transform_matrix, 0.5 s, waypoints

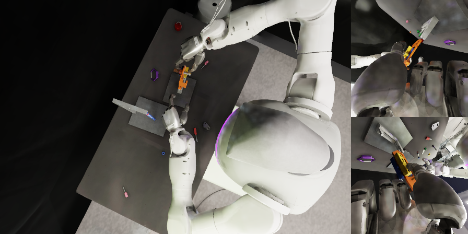R 443 -196 196, -5 50 -86, -99 -13 -2, 30, tips -53 -67 200, -51 -106 200, -29 -70 100, -9 -76 95, 8 -85 85. L 400 -51 153, 4 -80 -59, 99 -3 12, 58, tips -53 63 197, -51 132 197, -23 78 97, -4 79 90, 17 85 83. Camera 347 107 1089, 4 -9 -100, -90 -44 0
right matrix: 0.123 -0.991 -0.051 0.443 -0.855 -0.132 0.502 -0.196 -0.504 -0.019 -0.863 0.196; gripper: 0.030; thumb: -0.053 -0.067 0.200; index: -0.051 -0.106 0.200; middle: -0.029 -0.070 0.100; ring: -0.009 -0.076 0.095; little: 0.008 -0.085 0.085
left matrix: 0.111 0.993 0.044 0.400 0.593 -0.031 -0.805 -0.051 -0.798 0.116 -0.592 0.153; gripper: 0.058; thumb: -0.053 0.063 0.197; index: -0.051 0.132 0.197; middle: -0.023 0.078 0.097; ring: -0.004 0.079 0.090; little: 0.017 0.085 0.083

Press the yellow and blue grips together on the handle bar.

right matrix: 0.121 -0.992 -0.043 0.443 -0.859 -0.126 0.497 -0.197 -0.498 -0.023 -0.867 0.190; gripper: 0.000; index: -0.050 -0.106 0.199
left matrix: 0.112 0.993 0.044 0.400 0.593 -0.031 -0.804 -0.051 -0.797 0.116 -0.593 0.153; gripper: 0.060; thumb: -0.053 0.064 0.197
